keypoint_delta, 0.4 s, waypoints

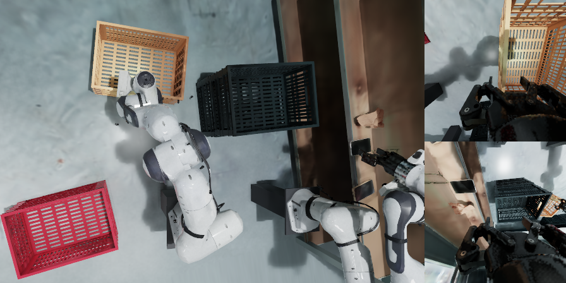R 958 991 -73, -3 94 35, -100 -2 -4, 88. L 118 1580 202, 1 100 0, 9 0 100, 79. Camera 1901, 30 95 -3, 95 -30 0

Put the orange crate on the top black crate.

R500500500500500500500500500 L499544502500500494499501507
